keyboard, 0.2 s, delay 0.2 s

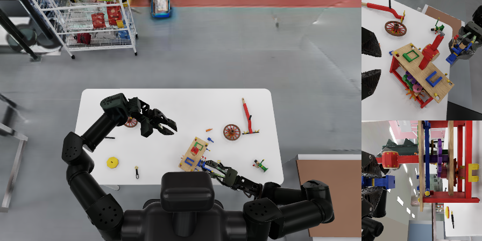R 96 1169 236, -90 1 44, -44 0 -90, 13. L -45 1141 401, 67 72 -20, -73 58 -36, 22. Camera 1346, -1 93 37, 100 1 0

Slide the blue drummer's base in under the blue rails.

R> a6 f13 w4 x13 L> a5 f12 s14 k6 q3 j1
